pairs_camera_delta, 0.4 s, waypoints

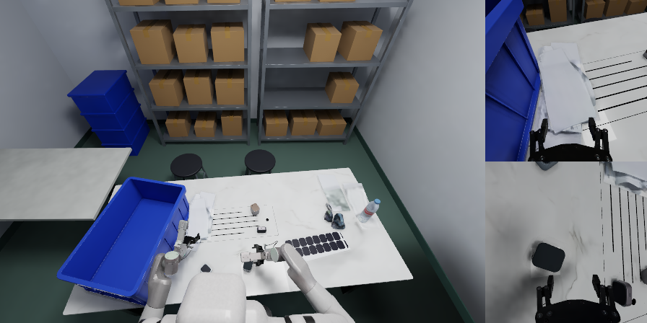R 68 510 1131, -42 39 82, -8 -92 39, 67. L -290 415 1175, 10 -16 98, 99 11 -9, 70. Camera 1257, -1 -68 -73

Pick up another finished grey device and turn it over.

R: position x=-11 y=+33 z=-31 rotation rx=-18.8 ry=+4.9 rz=+22.5 grip=+1
